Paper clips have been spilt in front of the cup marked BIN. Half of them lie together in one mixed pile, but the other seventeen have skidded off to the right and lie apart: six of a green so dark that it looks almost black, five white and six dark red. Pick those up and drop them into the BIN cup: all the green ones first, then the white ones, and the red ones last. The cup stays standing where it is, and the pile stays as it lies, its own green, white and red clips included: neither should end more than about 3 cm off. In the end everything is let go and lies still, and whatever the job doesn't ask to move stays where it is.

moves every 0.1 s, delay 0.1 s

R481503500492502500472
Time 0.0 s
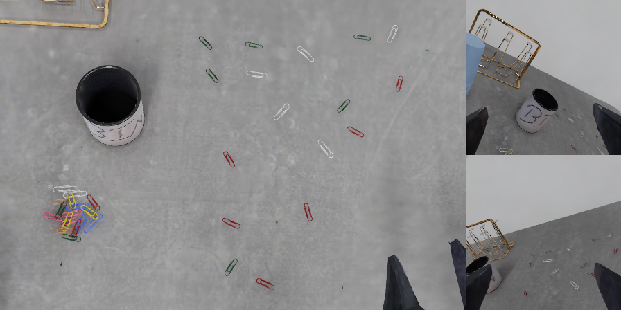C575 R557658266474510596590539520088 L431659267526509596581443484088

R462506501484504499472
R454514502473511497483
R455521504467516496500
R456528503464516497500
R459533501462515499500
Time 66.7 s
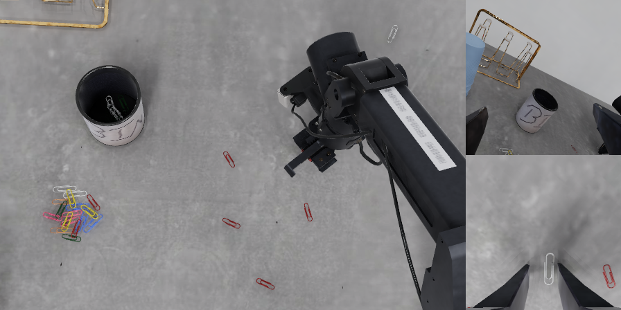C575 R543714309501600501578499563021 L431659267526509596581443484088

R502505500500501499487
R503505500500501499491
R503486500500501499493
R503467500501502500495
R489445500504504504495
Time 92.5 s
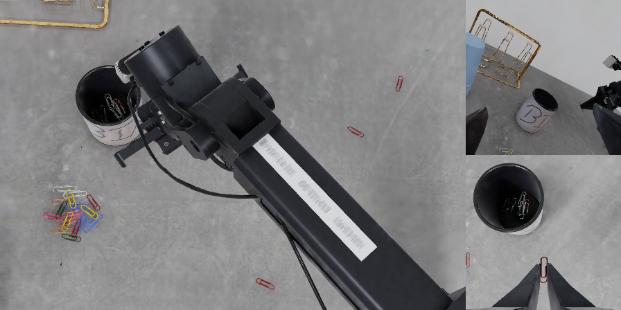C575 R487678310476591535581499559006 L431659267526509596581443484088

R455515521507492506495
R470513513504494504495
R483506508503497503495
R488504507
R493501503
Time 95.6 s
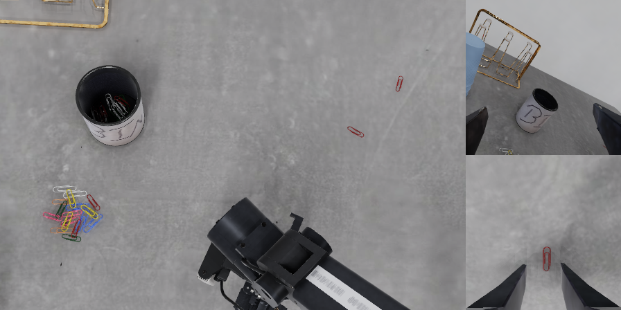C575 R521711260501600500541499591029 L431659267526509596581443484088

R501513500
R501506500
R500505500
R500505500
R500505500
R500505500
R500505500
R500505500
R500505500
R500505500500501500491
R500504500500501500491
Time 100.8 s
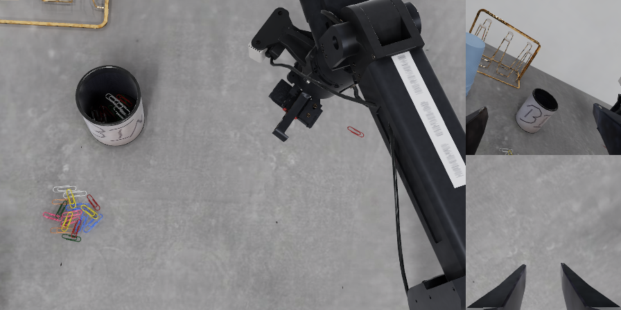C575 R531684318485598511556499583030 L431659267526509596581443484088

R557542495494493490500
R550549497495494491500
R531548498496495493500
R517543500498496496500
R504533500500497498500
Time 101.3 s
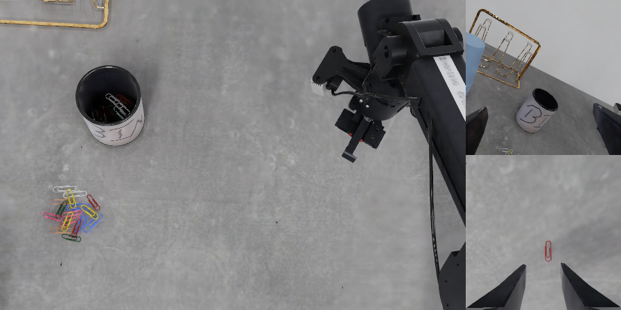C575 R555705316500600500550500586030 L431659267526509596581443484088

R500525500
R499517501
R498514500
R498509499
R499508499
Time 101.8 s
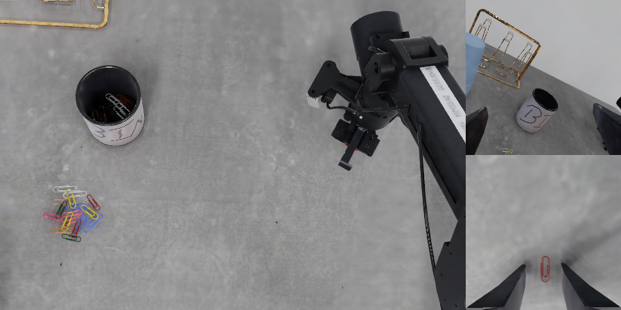C575 R556713316501600501549498587030 L431659267526509596581443484088

R499508499
R498508499
R498508499
R498508499
R499508499
R498508499
R498508499499499501491
R498508499499499501491
R499508499499499501483
R500507500500499500485
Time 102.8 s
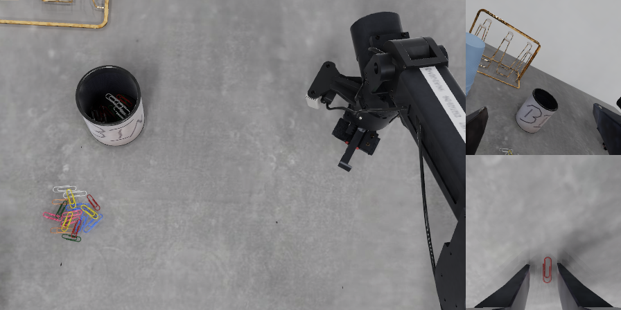C575 R555714316501600501548499588021 L431659267526509596581443484088

R500507500500499500487
R501507500499500499491
R500489500500501500494
R500472500500501501495
R487451499502504504495
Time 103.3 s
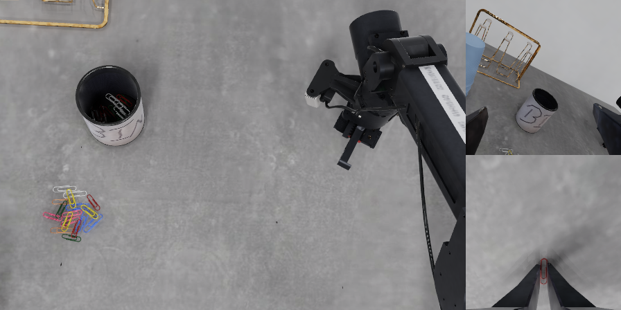C575 R555713316501600501548498588006 L431659267526509596581443484088

R474438497503506507495
R455443496503508510495
R443453495503508512495
R436465495504510512495
R434469497505511512495
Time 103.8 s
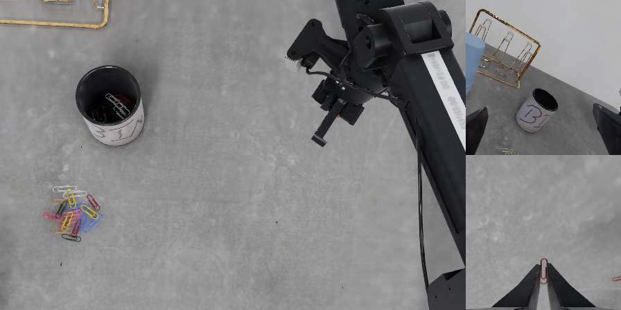C575 R538688318490599511556496582006 L431659267526509596581443484088

R431475499506512512495
R430480501507512513495
R429489502508512512495
R428493503509512511495
R429499505509512510495
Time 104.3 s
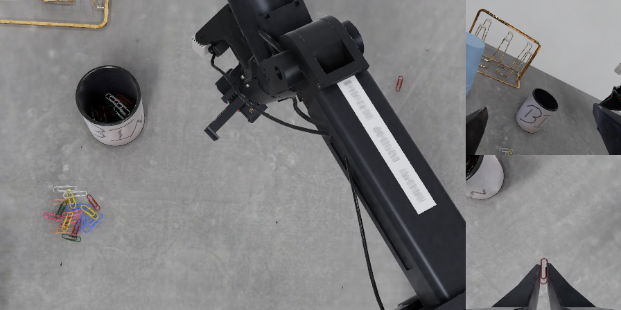C575 R506678318477594525569498572006 L431659267526509596581443484088

R429503506509512510495
R434511506509511508495
R436517506508510507495
R454516505506508505495
R471512505505506504495
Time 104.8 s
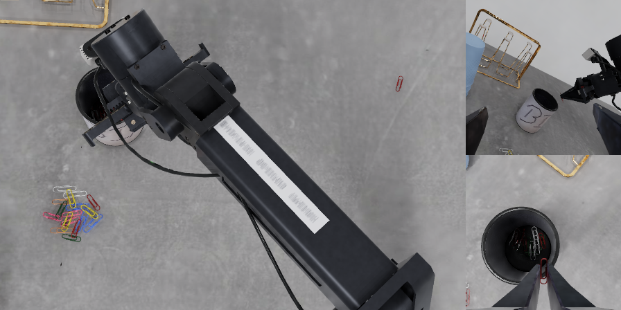C575 R474684319470587540578498562006 L431659267526509596581443484088

R485506505503504502495
R489503506502502502495
R494502502
R498501500
hold
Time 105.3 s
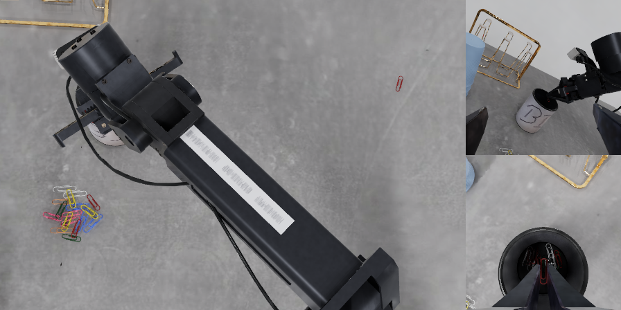C575 R467687320470585544581499559006 L431659267526509596581443484088

hold
R499498500501501500525
R499497500501501500525
R516491502499503499519
R532485505498505498500
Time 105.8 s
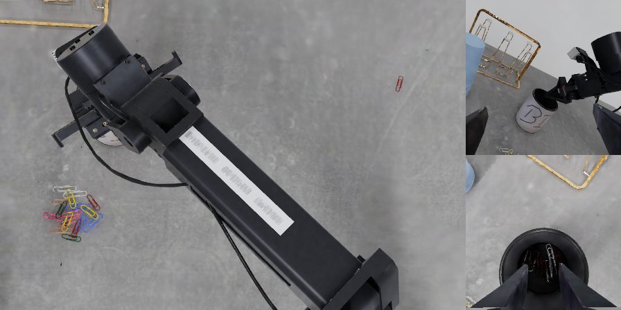C575 R467686320470585544581498558028 L431659267526509596581443484088

R554480509495510497500
R566480511494512496500
R571487509492515496500
R571493507491516496500
R570499506490517496500
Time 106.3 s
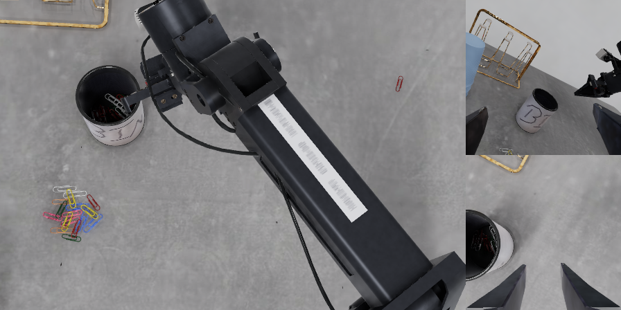C575 R494678325482589542591498542030 L431659267526509596581443484088

R571502506489517496500
R571507506488518497500
R570509506488519498500
R569515506488519499500
R568519505487519499500
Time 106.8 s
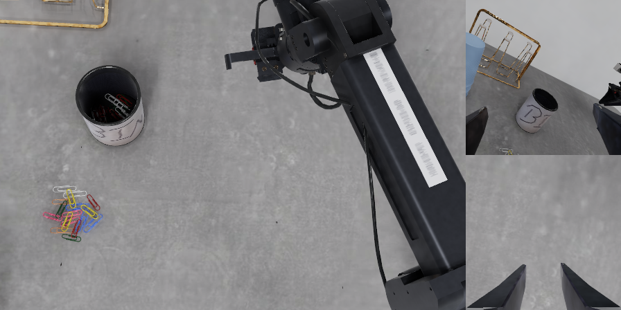C575 R528680330498595530599498514030 L431659267526509596581443484088

R566522505488518500500
R565526504488518501500
R562532504489516501500
R559537504489515502500
R548543502491513502500
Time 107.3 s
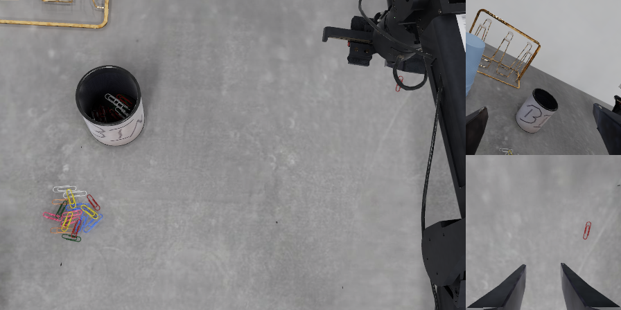C575 R560692335504599513599498485030 L431659267526509596581443484088

R537546501492511502500
R519540501496507502500
R508535501498504501500
R500524501
R499518502
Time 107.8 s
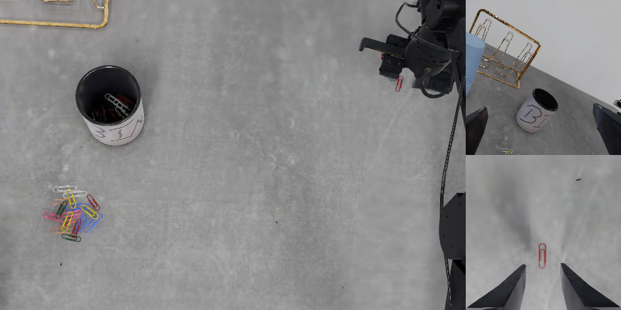C575 R573710335504600504596497472030 L431659267526509596581443484088

R499515500
R499514500
R499512500
R499511500
R499511500
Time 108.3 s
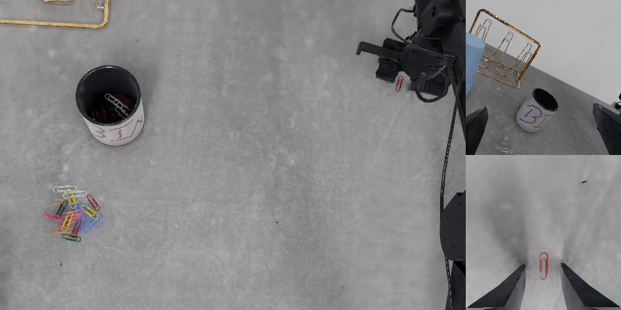C575 R573713335504600505596498471030 L431659267526509596581443484088

R499511500
R499511500
R499511500
R499511500
R499511500
R499511500499500501491
R499511500499500501491
R500510499499500500483
R501510498498500499485
R501510497498500500488
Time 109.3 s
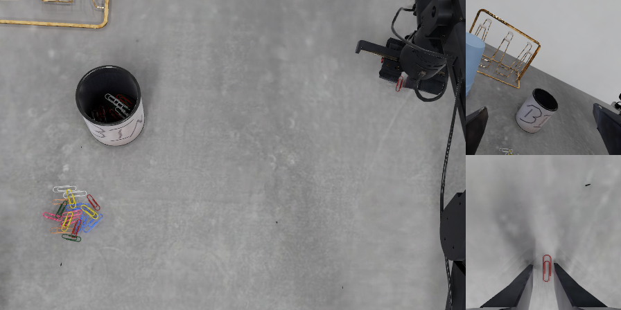C575 R573713336503600506596499471017 L431659267526509596581443484088

R501510495497500499492
R500492495498499499494
R500473495498498499495
R486453493502496498495
R470443491505493497495
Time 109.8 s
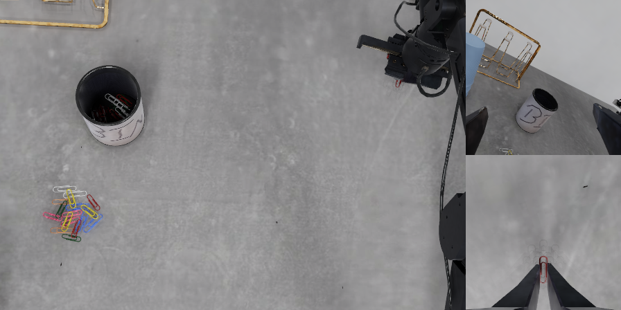C575 R572708336503600507596500472006 L431659267526509596581443484088

R450448490507491497495
R441456489508490497495
R437467488509490497495
R436471490511490497495
R434476491513490498495
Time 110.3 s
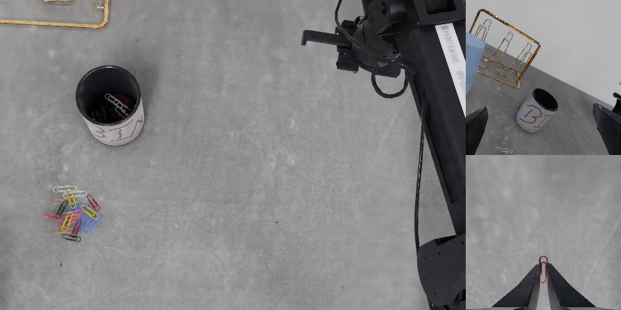C575 R547686332504598521599498488006 L431659267526509596581443484088

R434480491514490499495
R433484492514490499495
R432486492515490500495
R431491492514490500495
R431493492514491501495
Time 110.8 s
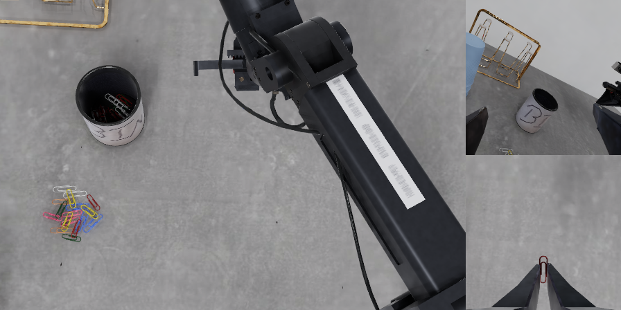C575 R513679326499591541600498506006 L431659267526509596581443484088

R431500493513491501495
R431505492513492501495
R433512493511493501495
R435515493510494502495
R454515496508496502495
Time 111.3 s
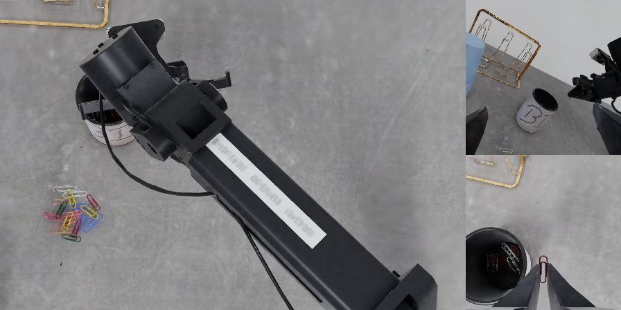C575 R479682321489582556598498522006 L431659267526509596581443484088

R471512499506497501495
R485505503504500500495
R491504503
R496503500
R499502499
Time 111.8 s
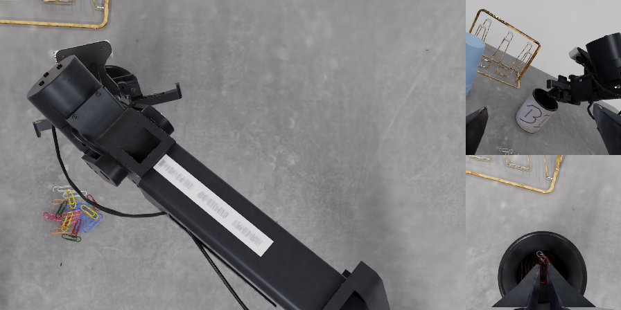C575 R467686320486578560597498525006 L431659267526509596581443484088

R502501501
R502501501
R502501501
R502501501
R503501501
R503501501
R502501501
R502501501
R502501501
R503501501
R503501500
R502501501
R502500501
